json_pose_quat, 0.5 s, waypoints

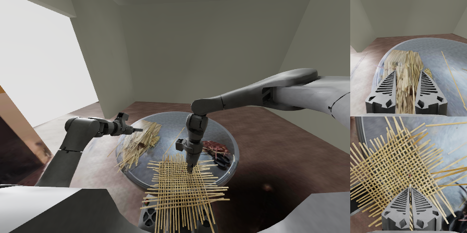R 134 -66 36, -1 0 -100, 89 -46 0, 4. L 394 325 150, 79 -17 -59, -20 -98 0, 80. Base. Camera -243 25 592, 89 1 -46, 1 -100 1
{"right": {"position": [0.134, -0.066, 0.036], "rotation": [0.001, -0.855, -0.518, 0.002], "gripper": 0.004}, "left": {"position": [0.394, 0.325, 0.150], "rotation": [0.047, 0.886, -0.091, 0.453], "gripper": 0.080}, "base": [0.000, 0.000, 0.000]}

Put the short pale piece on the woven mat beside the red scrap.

{"right": {"position": [0.135, -0.067, 0.023], "gripper": 0.002}, "left": {"rotation": [0.048, 0.887, -0.092, 0.450]}}
